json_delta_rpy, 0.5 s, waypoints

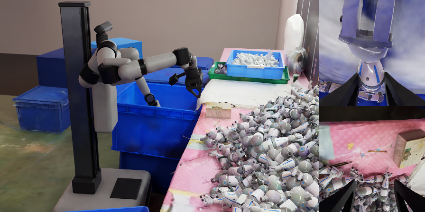R 466 -210 179, 30 29 -91, 6 95 32, 51. L 274 465 -293, 49 8 -87, -34 93 -11, 33. Camera 449 -1690 651, -10 93 -34, 99 11 0

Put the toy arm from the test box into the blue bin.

{"right": {"position": {"x": -0.7, "y": -0.2, "z": -0.2}, "grip": 0.58}, "left": {"position": {"x": -0.1, "y": -0.9, "z": -0.7}, "rotation": {"roll": 0.0, "pitch": 0.1, "yaw": 0.0}, "grip": 0.67}}
